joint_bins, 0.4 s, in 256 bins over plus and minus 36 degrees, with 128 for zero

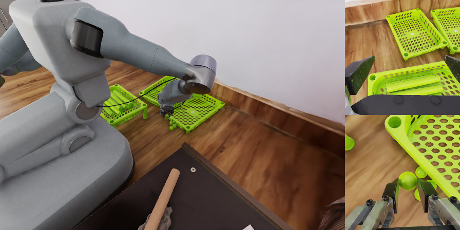R joints -5 40 -85 97 74 -15 17, 384 -136 96, 34 33 -88, 70 -71 0, 28. L joints 116 -76 -73 -136 -19 32 39, 304 325 381, 79 -23 -57, -28 -96 -1, 101. Camera -249 -723 866, 58 49 -66, 64 -77 0

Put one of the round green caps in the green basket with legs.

134 129 132 154 138 113 148 0 128 128 128 128 128 128 128 255
